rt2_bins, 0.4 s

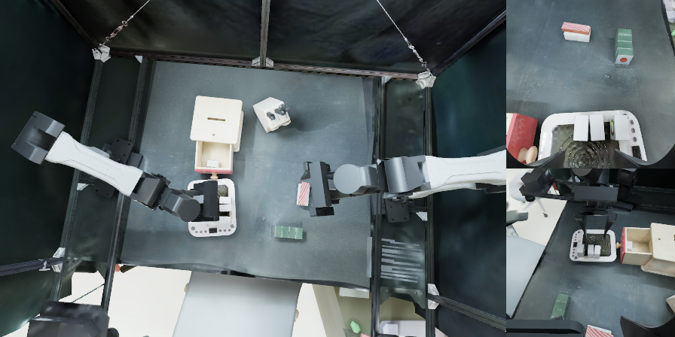R -58 -142 261, -14 75 -65, 98 18 -1, 74. L -96 118 101, 6 -69 -72, -100 -9 0, 61. Camera -149 -10 1048, 18 1 -98, 9 -100 0

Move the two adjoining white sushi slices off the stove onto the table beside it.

0 128 128 128 128 128 128 1 130 115 112 128 128 128 44
